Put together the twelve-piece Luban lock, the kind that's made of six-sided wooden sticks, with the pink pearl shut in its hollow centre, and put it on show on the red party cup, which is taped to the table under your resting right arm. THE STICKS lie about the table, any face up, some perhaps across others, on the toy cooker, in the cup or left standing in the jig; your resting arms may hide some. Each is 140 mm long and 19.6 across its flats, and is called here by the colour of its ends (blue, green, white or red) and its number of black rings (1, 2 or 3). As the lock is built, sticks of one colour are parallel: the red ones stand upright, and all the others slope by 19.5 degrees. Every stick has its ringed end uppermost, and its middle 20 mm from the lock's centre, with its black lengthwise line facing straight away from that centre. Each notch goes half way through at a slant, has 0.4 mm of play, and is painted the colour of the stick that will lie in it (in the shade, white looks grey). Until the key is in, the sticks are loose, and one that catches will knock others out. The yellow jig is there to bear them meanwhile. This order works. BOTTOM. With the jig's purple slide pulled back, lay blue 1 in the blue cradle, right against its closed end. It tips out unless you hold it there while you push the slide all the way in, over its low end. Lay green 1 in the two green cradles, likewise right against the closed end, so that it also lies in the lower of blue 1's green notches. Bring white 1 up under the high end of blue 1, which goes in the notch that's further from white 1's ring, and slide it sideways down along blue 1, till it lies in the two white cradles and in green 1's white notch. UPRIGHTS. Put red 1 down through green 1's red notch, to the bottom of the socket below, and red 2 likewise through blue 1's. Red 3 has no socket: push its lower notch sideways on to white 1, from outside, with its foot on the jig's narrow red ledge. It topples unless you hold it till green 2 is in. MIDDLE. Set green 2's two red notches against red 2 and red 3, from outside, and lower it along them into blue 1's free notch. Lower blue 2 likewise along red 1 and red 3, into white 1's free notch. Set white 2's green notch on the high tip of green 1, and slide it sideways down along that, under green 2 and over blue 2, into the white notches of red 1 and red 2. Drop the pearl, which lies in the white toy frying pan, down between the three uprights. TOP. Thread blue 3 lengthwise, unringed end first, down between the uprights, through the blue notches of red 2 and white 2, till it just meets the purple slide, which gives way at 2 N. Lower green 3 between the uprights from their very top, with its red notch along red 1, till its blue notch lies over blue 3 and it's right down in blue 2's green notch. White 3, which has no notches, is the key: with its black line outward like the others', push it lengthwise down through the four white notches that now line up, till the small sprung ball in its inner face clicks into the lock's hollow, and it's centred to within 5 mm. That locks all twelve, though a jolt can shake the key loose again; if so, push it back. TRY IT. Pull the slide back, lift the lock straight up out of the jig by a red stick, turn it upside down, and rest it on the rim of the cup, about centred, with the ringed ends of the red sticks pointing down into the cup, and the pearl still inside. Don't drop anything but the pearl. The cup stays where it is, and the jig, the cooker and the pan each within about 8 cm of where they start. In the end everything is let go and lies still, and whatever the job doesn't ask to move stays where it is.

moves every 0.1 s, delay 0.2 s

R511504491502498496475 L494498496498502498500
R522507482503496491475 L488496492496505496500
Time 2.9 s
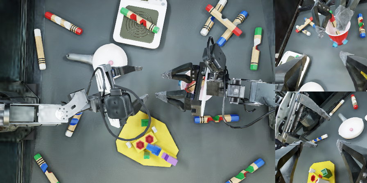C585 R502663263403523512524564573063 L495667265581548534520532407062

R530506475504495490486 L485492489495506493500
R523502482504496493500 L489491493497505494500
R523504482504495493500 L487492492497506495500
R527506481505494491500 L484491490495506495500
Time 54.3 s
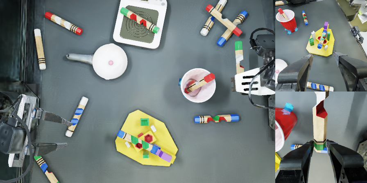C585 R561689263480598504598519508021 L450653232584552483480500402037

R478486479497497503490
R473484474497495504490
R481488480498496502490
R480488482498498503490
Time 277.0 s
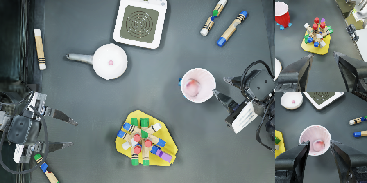C585 R540668264444566551574511567035 L452655232580556477478492403037

R499510528499523499500 L500502502506499498500
R500511528499523498500 L502506503504500500500
R499510528498523499500 L504509502503500502500
R498509527498523499500 L504509501502500503500
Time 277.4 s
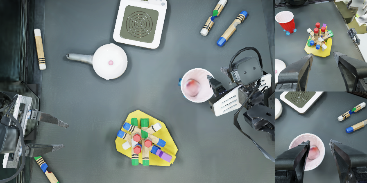C585 R539674273462569562589511544035 L449651231585550481479498402037

R499510527498523498500 L505509502502499503500
R499511526498523498500 L505509502502499503500
R500512527498523499500 L504507502
R501514527499523499500 L502505501
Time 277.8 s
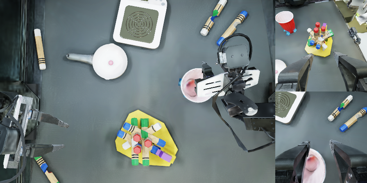C585 R538680282482572567598509517035 L449652231584551481479499402037

R501516527499523499500 L501502501
R502517526499522498500 L501502501
R503520526499523498500 L501503501
R503522527499523498500 L501502501
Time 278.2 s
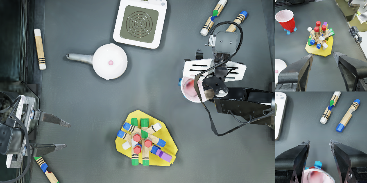C585 R538688291503575566599506489035 L450653231584552482479500402037

R502522526499522499500 L501502501
R502519523499520499500
R502512518500515499500
R503508515501510500500
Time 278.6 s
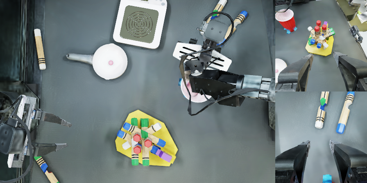C585 R537699299522577560593502463035 L450653232583552482480500402037

R504506513501507500500
R504504511501505500500
R504502510501504501500
R502500509501503501500
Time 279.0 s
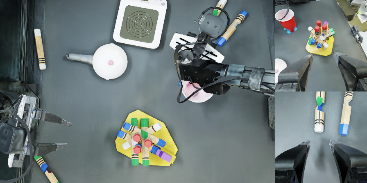C585 R538705304530577556588500452035 L450653232583552482480500402037

R502498508501503501500
R503497508502503501500
R503498507502503501500
R502495506502502501500
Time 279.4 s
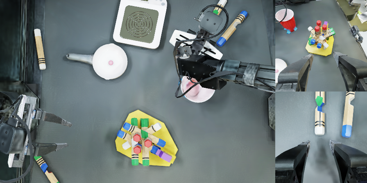C585 R539708306532577555586500450035 L450653232583552482480500402037

R502491505
R502489503
R502488503
R502488503
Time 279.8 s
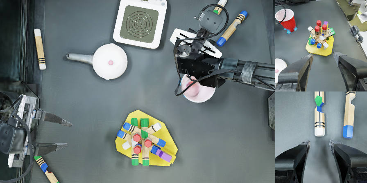C585 R539710307533577554586499448035 L450653232583552482480500402037

R502488503
R502489503
R502489503
R502489503
R501492502
R501496501
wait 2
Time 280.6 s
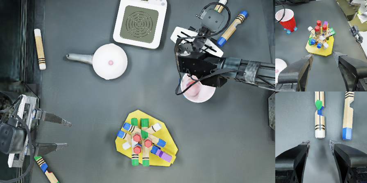C585 R539707307533577555585501448035 L450653232583552482480500402037

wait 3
R502501499
hold
R505507505500499499500
R508513508
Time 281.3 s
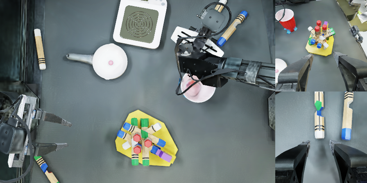C585 R540707307533577555585501448035 L450653232583552482480500402037

R507513509
R506514508
R506516506
R507516505
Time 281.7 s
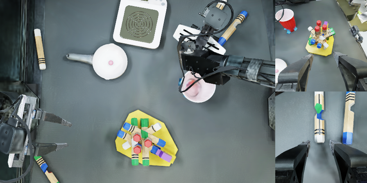C585 R541708310532577556585502448035 L450653232583552482480500402037

R506514505
R506513504
R505514504
R505514504
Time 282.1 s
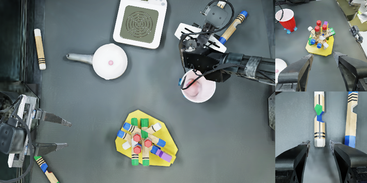C585 R542711312532577556586502448035 L450653232583552482480500402037

R505511503
R503508501
R501507500
R500506500
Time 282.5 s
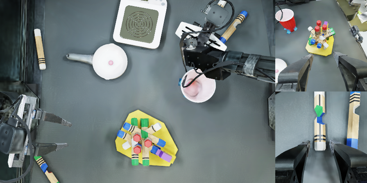C585 R543713313532577556586502448035 L450653232583552482480500402037

R500506500
R500506500
R500505500
R500506500
R499504501
R498501501
hold
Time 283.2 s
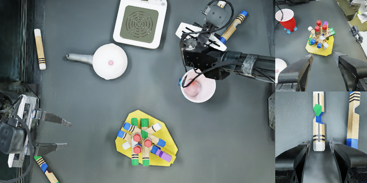C585 R544714313533576555586501448035 L450653232583552482480500402037

hold
hold
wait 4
R501501500500501500465
R500500500500500500465
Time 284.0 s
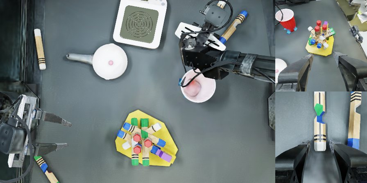C585 R543715313533577555586501448035 L450653232583552482480500402037

R500500500500500500479
R501500500500500500479
R501500500500500500479
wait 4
R496495499501499501490
R492491499501498501490
R491481495
R491471492500497501490
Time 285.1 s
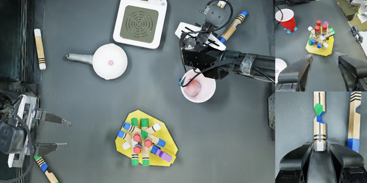C585 R543715313533576555585501448022 L450653232583552482480500402037

R489466485497493502490
R488467480494489503490
R489474478492486504490
R491481478491484503490
